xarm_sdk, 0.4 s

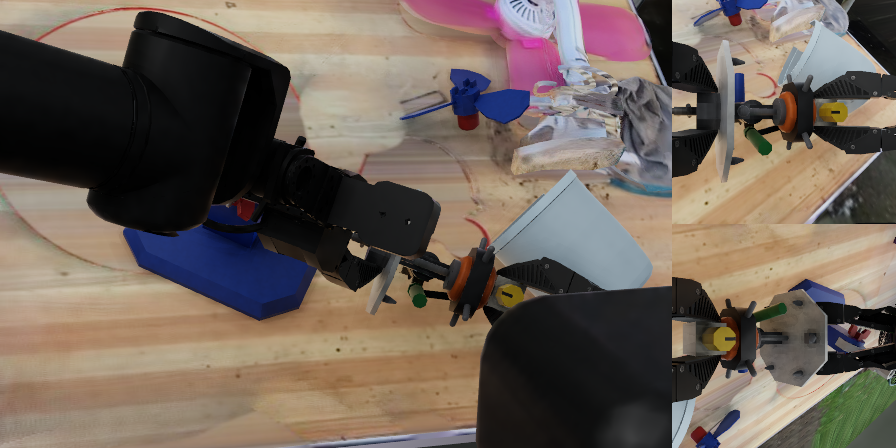R 347 -187 95, 64 50 -58, 77 -40 50, 30. L 409 -67 96, 21 -58 -78, -77 39 -50, 35. Camera 4 201 850, 48 -26 -84, -16 -96 21
right.set_servo_cartesian([347.0, -186.7, 94.9, 139.2, -39.8, 91.4])
right.set_gripper_position(236)
left.set_servo_cartesian([409.2, -67.3, 95.9, -147.4, -21.5, -130.2])
left.set_gripper_position(280)

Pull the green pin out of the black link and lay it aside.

right.set_servo_cartesian([346.5, -184.9, 95.8, 139.0, -40.0, 91.8])
right.set_gripper_position(139)
left.set_servo_cartesian([409.1, -66.7, 95.5, -147.5, -21.1, -130.1])
left.set_gripper_position(409)
